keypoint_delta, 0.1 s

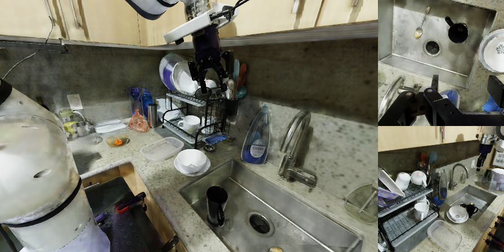R 77 84 457, 23 97 -7, -74 22 63, 66. Camera 507, 1 41 91, 100 -2 0

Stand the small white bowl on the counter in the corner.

R470535516511494511514498488
